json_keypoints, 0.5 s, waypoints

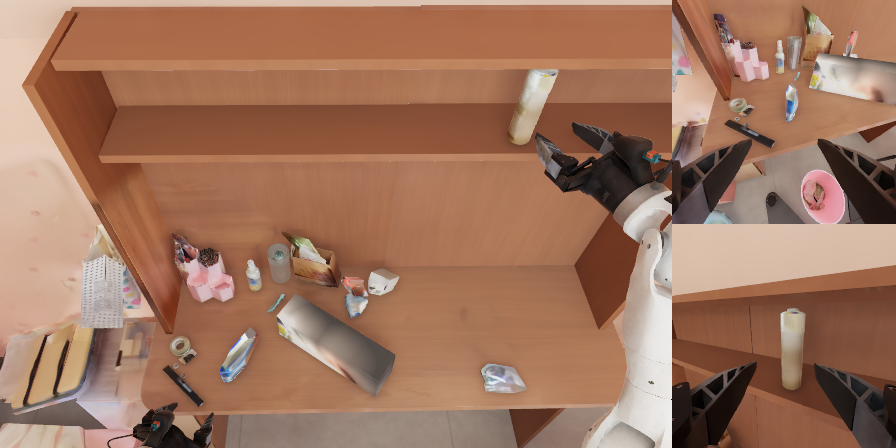R 599 -369 649, 91 41 -2, 41 -91 0, 69. L 348 293 105, 76 -24 -60, -28 -96 2, 80. Camera -1 -2 1178, 63 -1 -78, -1 -100 1
{"right": {"points": [489.1, -417.8, 651.3, 580.4, -328.0, 649.1, 616.9, -409.5, 648.8]}, "left": {"points": [255.9, 321.4, 177.4, 333.6, 245.2, 106.4, 361.7, 340.8, 104.4]}}

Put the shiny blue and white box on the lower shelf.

{"right": {"points": [489.0, -417.9, 651.2, 580.0, -327.6, 649.2, 616.9, -409.7, 648.9]}, "left": {"points": [334.7, 276.6, 157.6, 417.9, 189.4, 109.3, 457.1, 280.8, 114.3]}}
